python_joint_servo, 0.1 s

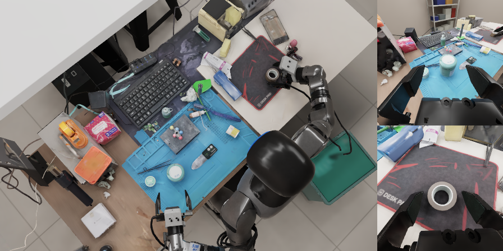R joints -7 -41 -28 39 6 -2 67, 231 -347 28, 67 37 -64, 47 -88 -1, 75. L joints 32 26 48 -23 -29 8 -68, 154 239 128, 76 -57 -32, -60 -80 -1, 81. Camera 122 203 1201, 15 -15 -98, -68 -73 0
right.servo_j([-0.119, -0.718, -0.495, 0.675, 0.110, -0.039, 1.173])
right.gripper.move(0.075)
left.servo_j([0.560, 0.448, 0.830, -0.401, -0.512, 0.137, -1.194])
left.gripper.move(0.081)

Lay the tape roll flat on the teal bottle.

right.servo_j([-0.120, -0.708, -0.485, 0.658, 0.103, -0.022, 1.160])
right.gripper.move(0.034)
left.gripper.move(0.082)
